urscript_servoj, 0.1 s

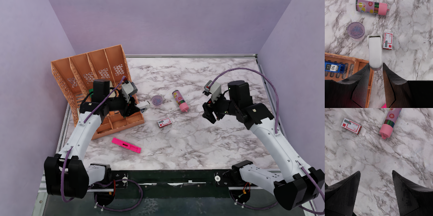R joints 20 63 60 -42 -21 -21, 257 -158 202, 49 55 -67, 75 -66 1, 59. L joints -8 70 53 -28 48 30, 288 154 178, 37 -80 -47, -87 -47 11, 22. Camera -146 58 961, 48 -2 -88, -2 -100 2
servoj([0.3524, 1.0962, 1.0395, -0.7339, -0.3672, -0.3643]) # right
rq_move(80) # right
servoj([-0.1384, 1.2281, 0.9282, -0.4883, 0.8416, 0.5291]) # left
rq_move(190) # left

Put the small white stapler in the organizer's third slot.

servoj([0.3310, 1.0014, 0.9821, -0.7308, -0.1920, -0.1785]) # right
rq_move(64) # right
servoj([-0.1028, 1.1387, 0.9006, -0.5145, 0.6466, 0.3585]) # left
rq_move(255) # left
